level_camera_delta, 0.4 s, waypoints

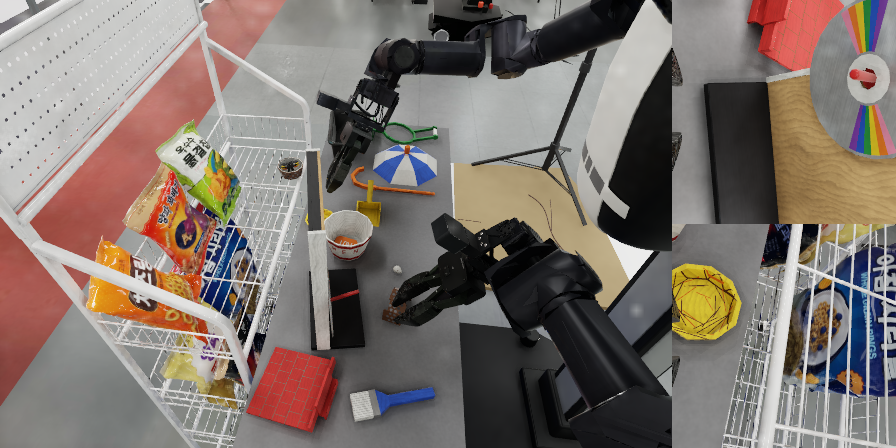R -21 695 813, -45 82 -34, -14 30 94, 24. L 112 678 436, -69 73 -2, 1 4 100, 35. Camera 763, -1 71 70, 100 1 0

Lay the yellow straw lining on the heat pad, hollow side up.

R500500500500500500501 L523517451500491509499
